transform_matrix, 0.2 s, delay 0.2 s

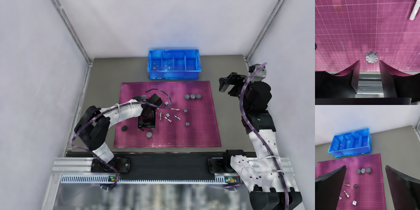R 311 -282 323, 98 7 -17, 2 -96 -28, 84. L 195 113 49, 12 2 -99, 0 -100 -2, 39. Camera -156 14 957, 48 4 -88, 1 -100 -4
right matrix: 0.187 0.018 0.982 0.311 -0.269 -0.961 0.069 -0.282 0.945 -0.277 -0.175 0.323; gripper: 0.084
left matrix: 0.993 0.000 0.117 0.195 -0.002 -1.000 0.020 0.113 0.117 -0.020 -0.993 0.049; gripper: 0.039

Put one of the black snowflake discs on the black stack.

right matrix: 0.186 0.018 0.982 0.311 -0.269 -0.961 0.068 -0.282 0.945 -0.277 -0.174 0.323
left matrix: 0.899 0.437 0.002 0.292 0.436 -0.897 0.073 0.160 0.034 -0.064 -0.997 0.062; gripper: 0.038
